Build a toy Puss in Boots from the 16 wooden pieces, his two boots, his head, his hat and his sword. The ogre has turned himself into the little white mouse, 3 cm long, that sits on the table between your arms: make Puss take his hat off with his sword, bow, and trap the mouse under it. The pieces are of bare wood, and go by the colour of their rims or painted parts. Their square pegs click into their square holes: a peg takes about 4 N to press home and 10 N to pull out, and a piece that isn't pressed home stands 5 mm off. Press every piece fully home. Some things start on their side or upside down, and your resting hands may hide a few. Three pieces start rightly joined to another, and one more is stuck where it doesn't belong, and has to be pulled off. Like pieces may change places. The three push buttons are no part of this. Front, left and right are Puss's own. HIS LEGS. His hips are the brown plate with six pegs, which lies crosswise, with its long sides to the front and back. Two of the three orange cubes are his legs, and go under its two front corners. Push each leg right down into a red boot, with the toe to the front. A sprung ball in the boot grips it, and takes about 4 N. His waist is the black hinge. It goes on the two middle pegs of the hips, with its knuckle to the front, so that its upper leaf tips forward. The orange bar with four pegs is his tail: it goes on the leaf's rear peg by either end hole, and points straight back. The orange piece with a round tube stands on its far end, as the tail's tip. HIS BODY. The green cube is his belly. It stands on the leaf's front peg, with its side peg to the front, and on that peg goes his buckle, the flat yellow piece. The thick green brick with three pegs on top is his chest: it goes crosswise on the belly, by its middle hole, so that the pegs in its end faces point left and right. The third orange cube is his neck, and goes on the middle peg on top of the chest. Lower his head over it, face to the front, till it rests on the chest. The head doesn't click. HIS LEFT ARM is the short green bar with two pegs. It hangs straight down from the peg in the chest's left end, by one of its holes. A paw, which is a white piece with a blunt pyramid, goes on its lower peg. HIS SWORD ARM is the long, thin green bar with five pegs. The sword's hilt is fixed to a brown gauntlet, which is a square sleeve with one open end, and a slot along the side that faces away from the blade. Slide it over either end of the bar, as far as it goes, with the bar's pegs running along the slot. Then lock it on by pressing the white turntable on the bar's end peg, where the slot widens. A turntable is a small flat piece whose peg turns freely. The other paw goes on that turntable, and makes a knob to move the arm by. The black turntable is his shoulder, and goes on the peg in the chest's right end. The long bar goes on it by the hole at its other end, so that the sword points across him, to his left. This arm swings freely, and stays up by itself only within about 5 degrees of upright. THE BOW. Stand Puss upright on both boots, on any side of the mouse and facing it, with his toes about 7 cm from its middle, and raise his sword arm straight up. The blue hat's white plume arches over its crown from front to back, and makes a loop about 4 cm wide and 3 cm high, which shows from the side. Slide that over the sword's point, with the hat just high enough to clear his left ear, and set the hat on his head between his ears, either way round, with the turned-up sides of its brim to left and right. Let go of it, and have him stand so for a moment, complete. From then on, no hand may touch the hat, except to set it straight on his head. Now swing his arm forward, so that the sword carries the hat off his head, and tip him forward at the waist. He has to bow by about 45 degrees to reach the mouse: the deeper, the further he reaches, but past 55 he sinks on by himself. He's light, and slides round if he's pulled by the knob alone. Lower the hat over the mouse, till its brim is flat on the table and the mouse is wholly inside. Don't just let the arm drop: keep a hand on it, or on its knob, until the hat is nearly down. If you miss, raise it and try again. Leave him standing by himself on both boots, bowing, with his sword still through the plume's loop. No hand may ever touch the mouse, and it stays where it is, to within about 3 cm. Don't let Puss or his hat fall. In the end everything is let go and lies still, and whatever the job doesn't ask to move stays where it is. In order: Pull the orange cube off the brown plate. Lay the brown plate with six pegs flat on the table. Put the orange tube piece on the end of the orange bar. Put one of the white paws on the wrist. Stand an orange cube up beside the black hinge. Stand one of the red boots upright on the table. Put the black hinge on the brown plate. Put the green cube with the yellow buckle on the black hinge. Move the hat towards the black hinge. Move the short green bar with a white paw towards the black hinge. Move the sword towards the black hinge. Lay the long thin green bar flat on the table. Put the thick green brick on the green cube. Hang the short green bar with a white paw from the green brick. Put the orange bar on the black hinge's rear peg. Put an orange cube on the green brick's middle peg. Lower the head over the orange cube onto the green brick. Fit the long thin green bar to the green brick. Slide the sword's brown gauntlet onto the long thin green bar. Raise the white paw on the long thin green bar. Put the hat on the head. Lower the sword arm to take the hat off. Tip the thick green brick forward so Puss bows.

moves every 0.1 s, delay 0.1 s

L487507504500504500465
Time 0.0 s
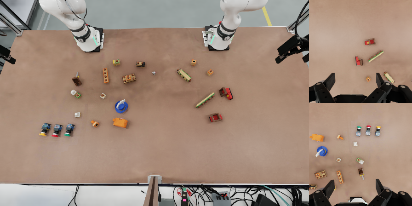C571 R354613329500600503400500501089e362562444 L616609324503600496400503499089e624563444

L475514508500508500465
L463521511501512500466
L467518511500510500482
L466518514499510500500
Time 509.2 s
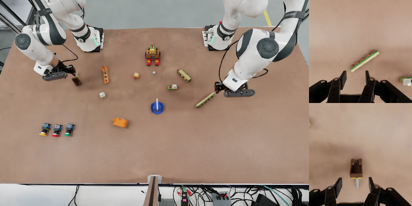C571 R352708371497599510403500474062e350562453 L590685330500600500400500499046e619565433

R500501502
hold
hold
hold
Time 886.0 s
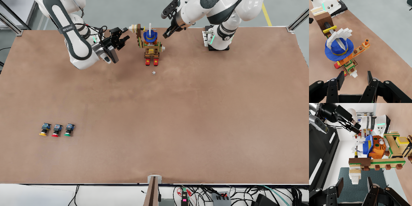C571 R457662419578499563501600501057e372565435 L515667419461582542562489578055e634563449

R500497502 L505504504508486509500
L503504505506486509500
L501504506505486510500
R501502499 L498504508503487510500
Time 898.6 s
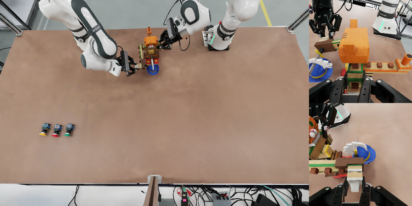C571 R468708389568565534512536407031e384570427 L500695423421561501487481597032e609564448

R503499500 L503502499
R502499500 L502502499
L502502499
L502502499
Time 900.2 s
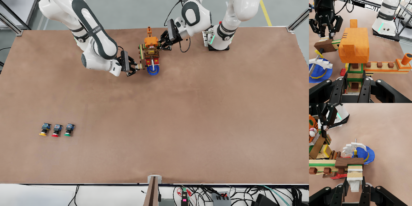C571 R468709388569565532512534406031e385570426 L500695422420559504487476596032e609564448

R505512500501497499490 L502502496509497500490
R506514501501497499490 L502502496510498501490
R505515501501497499490 L502503495511498501490
R504513501501497499490 L501503496508498501490
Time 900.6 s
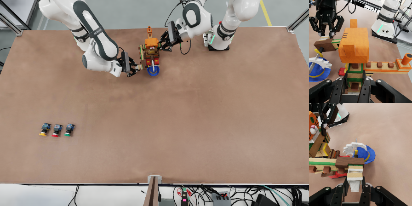C571 R469711388569565532512533407031e386571425 L501695421419558509487468594032e610564447

R504509500 L500502497505498500490
R503506500 L499502497502498499490
R503504500 L498502498
R502504500 L498502498
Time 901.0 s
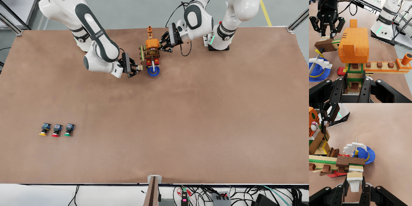C571 R469712388569565533513534407031e387572423 L501695421419557510486464592032e610564447

R502504500 L498502498
R502504500 L498502498
R502503500 L498502498
L498502498
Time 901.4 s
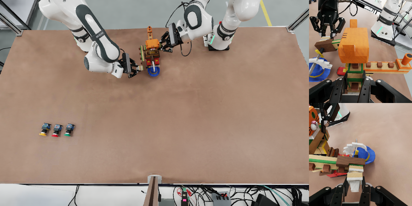C571 R470713388568565534514533407031e387573422 L501695421419557510485463592032e610564447

L498502498
L498502499
R499498499 L498502499
R498498499 L498502499
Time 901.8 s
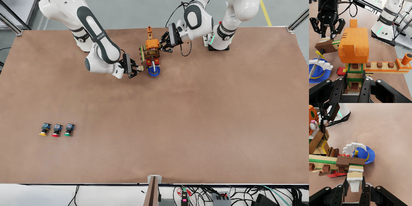C571 R470714388569564534515534407031e388573422 L501696421419557510485463592032e610564447

R498498499 L499502499
R498498499 L499502499
R498498500 L499502499
R498498500 L499502499
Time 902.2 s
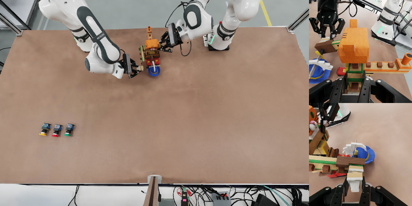C571 R470714388569564534515534407031e388573421 L501696421419558510485464592032e609564447

R498498500 L499502499
R499498500 L499502499
L500502499
L500502499
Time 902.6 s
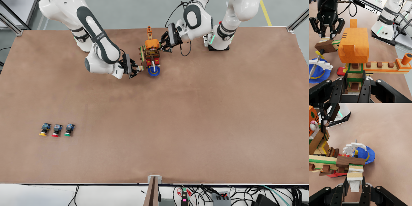C571 R470714388569564535515534407031e388573421 L501696421419558510485464592032e609564446

R499502499 L500502496505500501490
R499505499 L500503494510500502490
R499509499 L501504492516500503490
R500514500 L501505490519500503490
R501518501 L502505490520500504490
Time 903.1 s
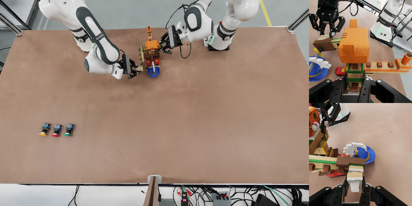C571 R469714387569564534514534407031e388574421 L501696419418555517487453587032e607565445

R503521503 L503506489521499504490
R503519506 L502504492515499502490
R503517508 L501503495508499501490
R504514507 L501503495507499500490
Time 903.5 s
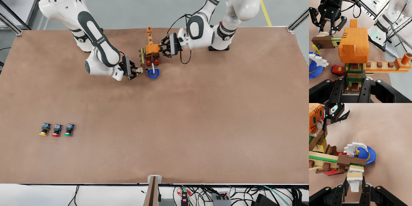C571 R468718387568564535515535407031e389575418 L501697417416549525488440579032e604566443

R505512505 L502503495508500501490
R505513505 L502504494511500501490
R505515506 L502505493513500502490
R505516507 L502505493513500502490
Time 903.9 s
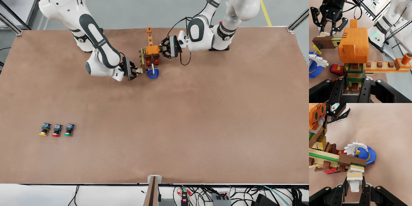C571 R468720388568564535515535407031e390577417 L501697416416546528489433574032e602567442

R505513507 L502504494509500501490
R505512508 L502503495507500501490
R506511509 L502503496505500500490
R506510509 L502502497503500500490
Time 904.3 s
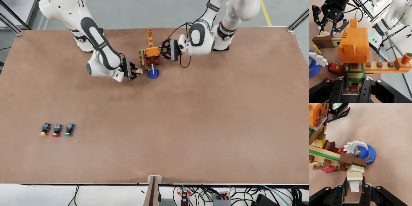C571 R468723389568564536515535408031e391578416 L501698415415542532490428568032e599568441

R505510509 L502502497
R505510510 L502502497503500500490
R505509509 L502502497
R504508508 L502502497
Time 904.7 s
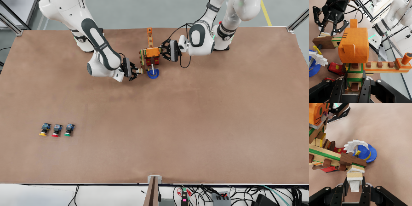C571 R468724389568564536516535408031e391578415 L501698415415542532489427567032e598568440

R504507508 L502502497
R504507507 L502502497
R504507507 L502502497
R505507507 L502502497
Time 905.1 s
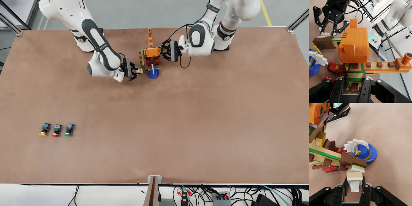C571 R468724389569563535516535408031e392578415 L501698415415542533489426567032e598568440

R503506507 L502502497
R501505505 L502502497
R501502503 L502502498
L502502498
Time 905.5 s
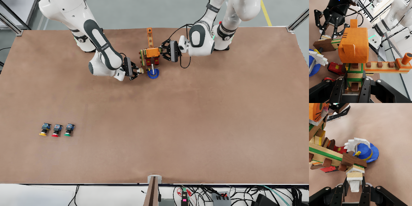C571 R469726392568564535515534407031e392579415 L501698415415542533489426567032e598568440

R501499498 L502502498
R501498498 L502502498
R501498498 L502502498
R501498498 L502501498
R501498498 L502501498
R501498498 L502501498
R501498498 L502501498
R501498498 L502501498
R501498498500501500522 L502501498
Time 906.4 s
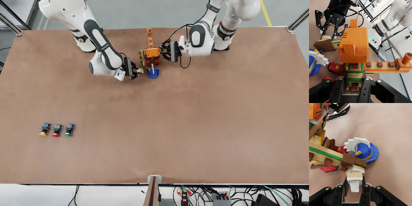C571 R469726392568564535515534407031e393579415 L501698415415542532489426566032e598568440

R501498499500501500522 L502501498
R501498499500501500522 L502501498
R500499499500500501515 L502501499
R497500499 L502501499
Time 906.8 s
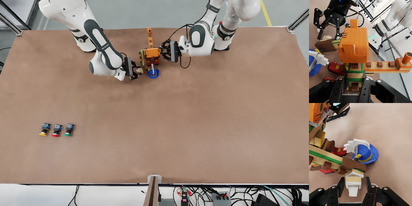C571 R470725391569564534515534407053e393579415 L501698415415542532489426566032e598568440

R496501499 L502501499
R495502500 L502501499
R496502500 L502501499
R496502501 L502501499
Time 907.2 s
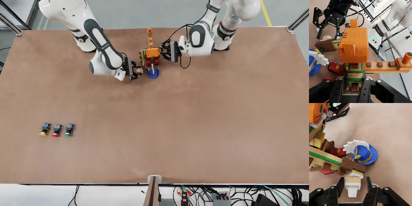C571 R470725391569564534514534407053e393579415 L501698415415542532489426566032e598568440

R496501501 L502501499
R496501502 L502501499
R497501502 L502501499
R493497500 L502501499
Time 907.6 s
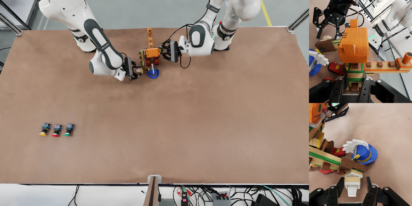C571 R470725391569564534514534407053e392579415 L501698415415542532489426566032e598568440

R489493497 L502501499
R481483492 L502501499500501500522
R474473489 L502501499500501500522
R473469489 L502501499500501500522
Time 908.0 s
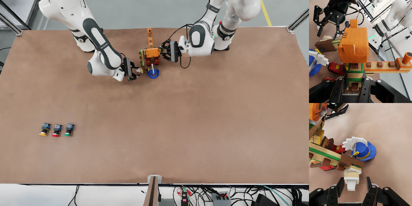C571 R466724389566567534514534407053e390577417 L501699415415543532488426567040e597568440

R475462491501501497500 L506497498501501501514
R477459493501501497500 L508489499501501503500
R480459495502500497500 L519479497501501503500
R482461497502500497500 L530472494502501503500
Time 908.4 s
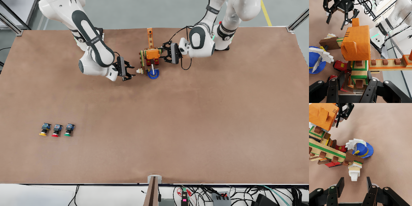C571 R459715385567566533513533407053e385572422 L504701412417545532487427567054e597569439

R485467498501500497500 L534468494502500504500
R489478500 L532459497502499505500
R493487502 L527455504503499506500
R497493503 L520454510503500506500
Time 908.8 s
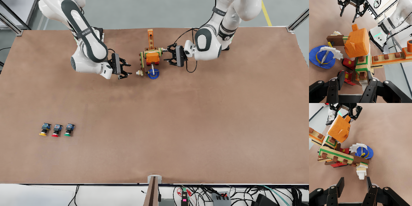C571 R455707383568566532513533406053e380569427 L512699406418547532486428568054e603567438

R498496503502499498500 L516456512503500506500
R499497501 L514461513502500506500
R500498499 L512465513502500505500
L511469513502500505500
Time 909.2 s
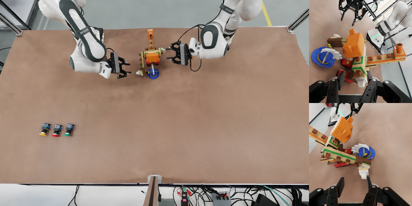C571 R454706384568564534514534407053e379568428 L516693405417546532486427567054e611565439

L510470513502500505500
R502500500 L510471513502500505500
R502500499 L510471512502500505500
R502500499 L508473513502500505500
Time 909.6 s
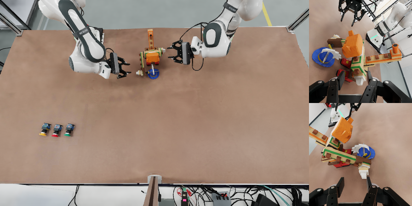C571 R454706384569564534514535407053e379568427 L518690404417546532486427567054e615564439

R502500499 L506475513502500505500
R502500499 L505477514502500505500
R501500498 L504479515502500505500
R500500498 L504479515501501505500
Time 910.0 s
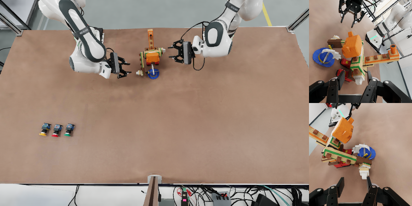C571 R455706384569564534514535407053e379568427 L519689404417545532486427567054e618564440

R500501498 L503479515501501505500
L502478512501500505500
L499478507500500505500
L497480503500500504500
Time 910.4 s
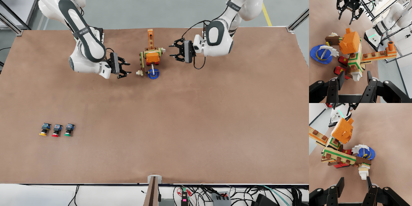C571 R455706384569564534514534407053e379568427 L521688408417544533487426566054e621563441

L496483500499500503500
L496490498
L497496498
L498501499
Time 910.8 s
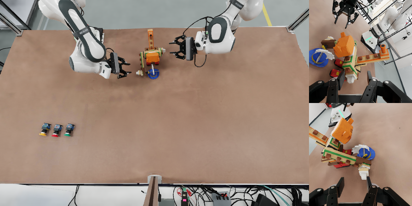C571 R455706384569564534514534407053e379568427 L520683408415541533490426566054e625563442

L499504500
L499505500
L499504500
L499504499
L499504499
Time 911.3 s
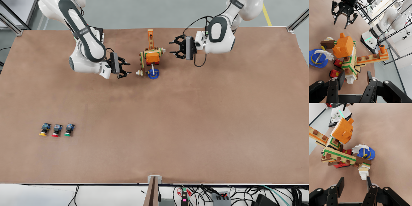C571 R455706384569564534514534407053e379568427 L520683408415541533490426566054e626563442

L499504498
L499504498
L499504498
L499503499
L498502499
L498500498
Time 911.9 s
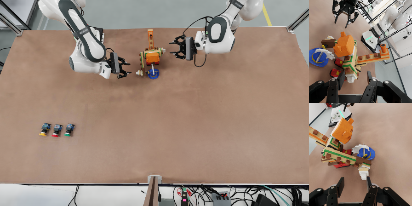C571 R455706384569564534514534407053e379568427 L520684408416542533489426566054e625563442

L498499498
L498498498
L498499499
hold
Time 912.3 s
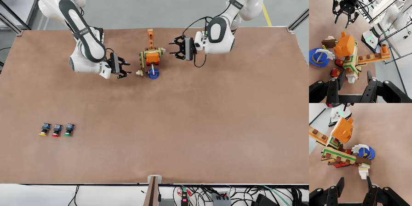C571 R455706384568564534514534407053e379568427 L520684408416542533489426566054e624563442

hold
hold
hold
hold
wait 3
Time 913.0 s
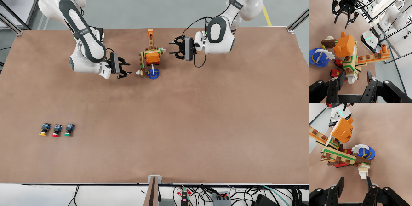C571 R455706384569564534514534407053e379568427 L520684408416542533489426566054e624563442

hold
hold
hold
hold
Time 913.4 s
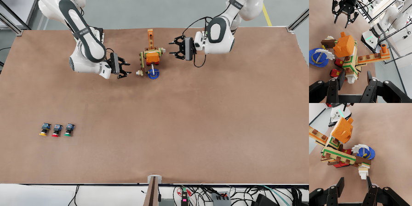C571 R455706384569564534514534407053e379568427 L520684408416542533489426566054e624563442

hold
hold
hold
hold
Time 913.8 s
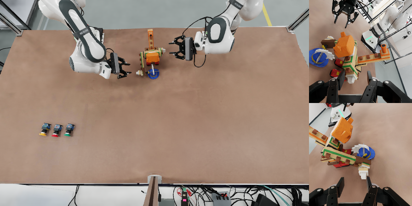C571 R455706384569564534514534407053e379568427 L520684408416542533489426566054e624563442

hold
hold
hold
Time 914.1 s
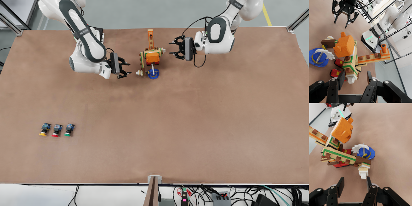C571 R455706384569564534514534407053e379568427 L520684408416542533489426566054e624563442

hold
hold
hold
hold
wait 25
done
